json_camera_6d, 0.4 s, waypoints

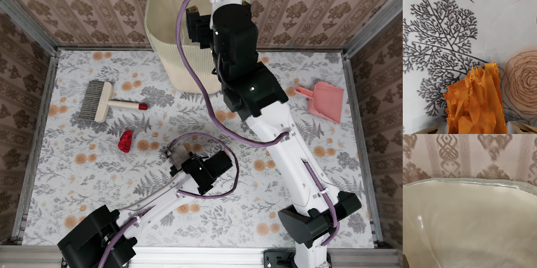R 29 -275 478, -16 -88 44, 99 -15 4, 79. L -65 95 737, -33 -16 93, 77 -61 17, 29. Camera 750, 0 -25 -97
{"right": {"position": [0.029, -0.275, 0.478], "rotation": [-0.035, -0.443, -0.896, 0.987, -0.155, 0.038], "gripper": 0.079}, "left": {"position": [-0.065, 0.095, 0.737], "rotation": [-0.543, -0.773, -0.327, 0.773, -0.613, 0.166], "gripper": 0.029}}

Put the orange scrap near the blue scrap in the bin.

{"right": {"position": [0.064, -0.204, 0.468], "rotation": [-0.144, -0.552, -0.822, 0.960, -0.280, 0.020], "gripper": 0.080}, "left": {"position": [-0.064, 0.030, 0.630], "rotation": [-0.364, -0.805, -0.468, 0.908, -0.419, 0.015], "gripper": 0.000}}
